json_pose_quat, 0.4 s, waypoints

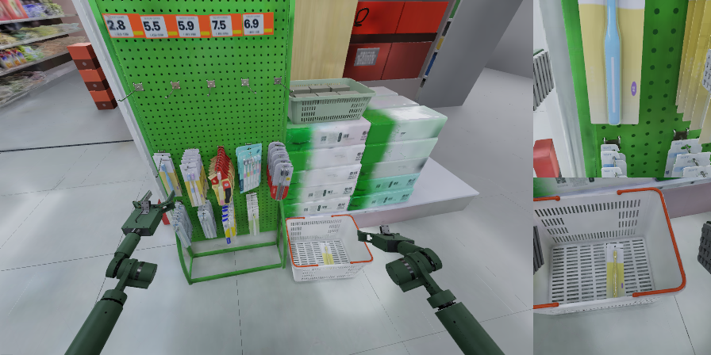R 665 -424 593, 74 -1 -67, -2 -100 0, 85. L 759 439 733, 100 1 -8, 1 -100 0, 85. Base. Camera 110 2 1343, 77 1 -63, 1 -100 0
{"right": {"position": [0.665, -0.424, 0.593], "rotation": [0.002, 0.915, -0.010, 0.403], "gripper": 0.085}, "left": {"position": [0.759, 0.439, 0.733], "rotation": [0.003, -0.735, -0.006, -0.678], "gripper": 0.085}, "base": [0.000, 0.000, 0.000]}

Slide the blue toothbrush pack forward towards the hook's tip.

{"left": {"position": [0.778, 0.442, 0.755], "rotation": [0.006, -0.708, -0.005, -0.706]}}
